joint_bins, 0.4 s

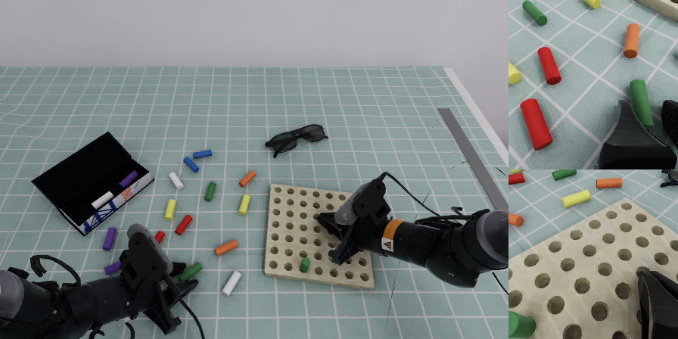R joints 16 109 -28 -37 -46 10, 332 -113 25, 58 60 -55, 72 -70 -1, 0. L joints -18 98 -11 40 -46 -6, 233 136 11, 47 -59 -65, -78 -62 1, 30. Camera 25 32 554, 63 -2 -78, -2 -100 2

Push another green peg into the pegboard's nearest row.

129 128 128 129 128 128 0 128 128 128 129 128 127 0
